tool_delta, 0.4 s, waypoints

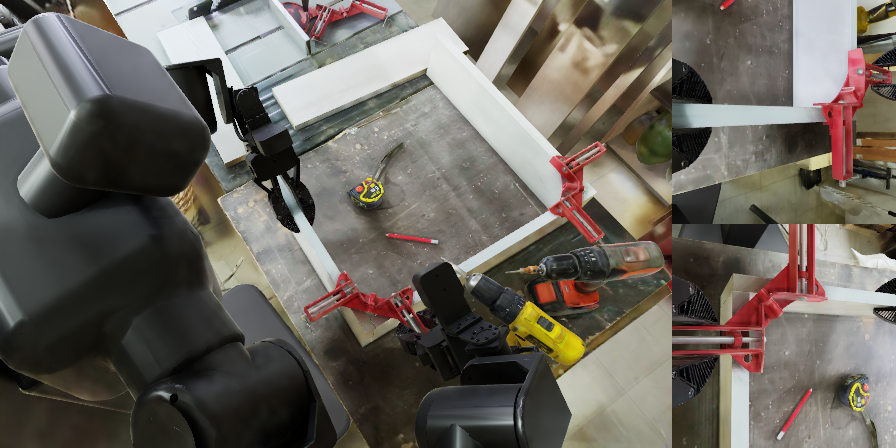R 127 804 185, -25 88 41, 85 1 52, 29. L -66 846 388, 37 69 -62, -86 0 -51, 19. Camera 950, 0 91 41, 100 0 0

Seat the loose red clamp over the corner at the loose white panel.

R491497509500500501471 L499501502500500499481
